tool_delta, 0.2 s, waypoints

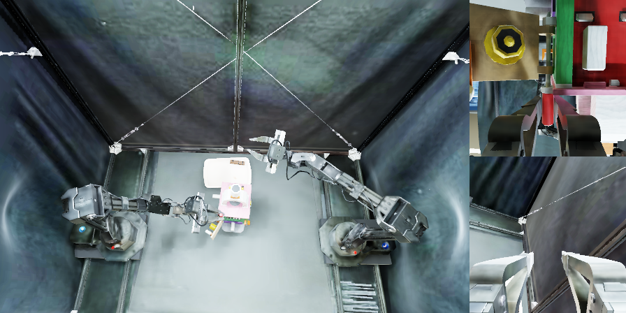R 78 894 486, -89 24 39, 24 -49 84, 33. L -29 1083 272, 98 17 -10, 10 0 100, 9. Camera 1254, 2 90 44, 100 -2 0

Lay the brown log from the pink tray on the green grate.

R478525516515498523501 L500500500500500500491
